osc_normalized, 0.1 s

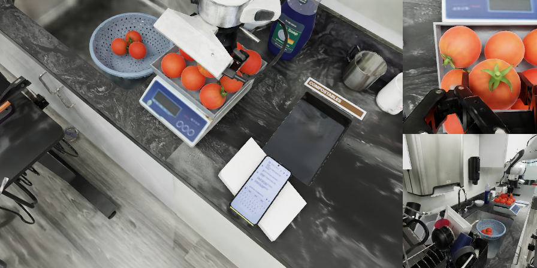R 473 -509 167, 5 7 -100, 4 100 7, 58. Camera 135 -717 672, 35 22 -91, 63 -78 6

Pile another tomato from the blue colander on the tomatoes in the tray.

[-0.001, 0.001, -0.019, 0.000, 0.000, 0.000, 0.59]
